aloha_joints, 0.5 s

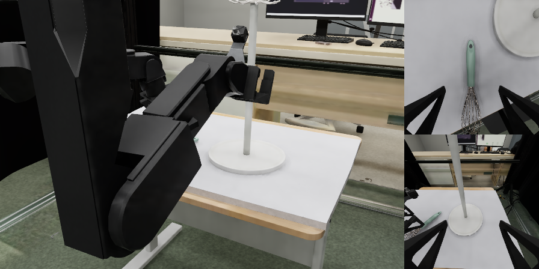R joints 2 5 -1 -112 -5 0 42, 441 -224 232, 92 1 -39, 1 -100 0, 99. L joints 36 -6 -42 62 28 1 -73, 520 44 85, 23 -14 -96, -52 -86 1, 99. Camera -291 -515 431, 82 45 -37, 48 -88 0
[0.632, -0.113, -0.725, 1.086, 0.486, 0.023, -1.266, 0.99, 0.035, 0.082, -0.014, -1.953, -0.092, 0.006, 0.741, 0.99]

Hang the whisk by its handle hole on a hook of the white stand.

[0.660, -0.083, -0.741, 0.951, 0.488, -0.007, -1.180, 0.57, 0.035, 0.082, -0.014, -1.953, -0.092, 0.006, 0.741, 0.99]
